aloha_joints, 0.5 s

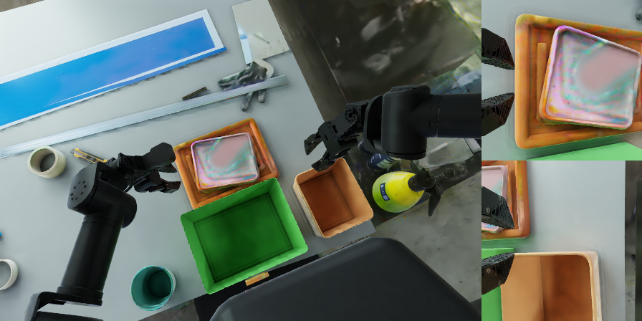R joints -72 -66 106 -113 155 -32 -37, 335 -235 151, -3 30 -95, -100 -1 3, 33. L joints -25 28 -39 -73 -22 17 -64, 438 146 58, 2 -42 -91, -100 -5 0, 33. Camera 167 31 986, 26 -9 -96, -33 -94 0
[-0.444, 0.493, -0.687, -1.278, -0.389, 0.304, -1.123, 0.35, -1.254, -1.157, 1.854, -1.977, 2.706, -0.555, -0.645, 0.35]

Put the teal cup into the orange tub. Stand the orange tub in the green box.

[-0.444, 0.493, -0.687, -1.278, -0.389, 0.304, -1.123, 0.35, -1.299, -1.198, 1.917, -2.023, 2.827, -0.584, -0.730, 0.36]
